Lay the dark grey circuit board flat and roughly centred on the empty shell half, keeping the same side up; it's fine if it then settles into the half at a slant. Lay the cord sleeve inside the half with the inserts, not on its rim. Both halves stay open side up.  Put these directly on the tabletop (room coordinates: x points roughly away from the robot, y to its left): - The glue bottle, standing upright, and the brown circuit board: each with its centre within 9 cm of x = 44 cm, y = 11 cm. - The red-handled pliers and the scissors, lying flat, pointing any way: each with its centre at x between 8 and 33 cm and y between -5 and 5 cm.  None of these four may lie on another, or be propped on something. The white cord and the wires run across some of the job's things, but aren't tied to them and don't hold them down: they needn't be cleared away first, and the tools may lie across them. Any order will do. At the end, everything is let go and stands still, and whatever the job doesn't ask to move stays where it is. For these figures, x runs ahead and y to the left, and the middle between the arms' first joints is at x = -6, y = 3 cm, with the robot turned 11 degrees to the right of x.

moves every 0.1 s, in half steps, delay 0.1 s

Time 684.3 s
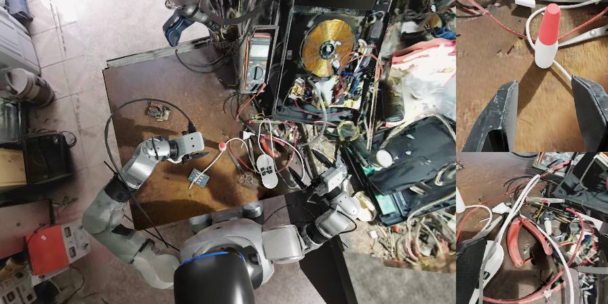C585 R557653259442527577581504559083e559660193 L487657267569571514520499402035e430620223

hold
L497500506
L497500506
L497500506
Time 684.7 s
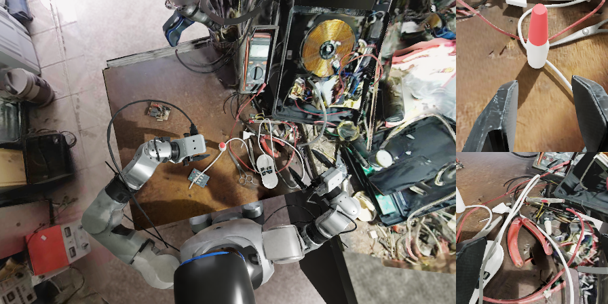C585 R557653259442527577581504559083e559660193 L487657266569571512518498402035e430619223

L498500504
L498500504
L497500506
L497500506
L497500506
L498500504
L498500504
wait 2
L507508507500498500520
L515514509500498500520
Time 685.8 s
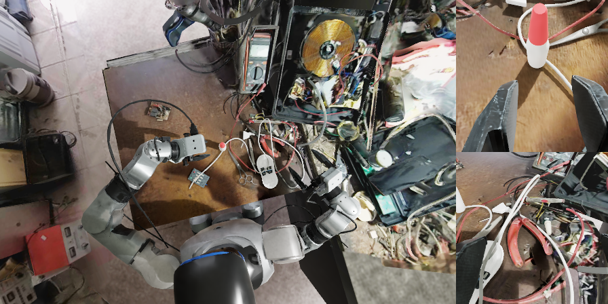C585 R557653259442527577581504559083e559660193 L487658266569571511518498402039e430620224

L521518510500500500512
L519520510
L516516505
L512516505
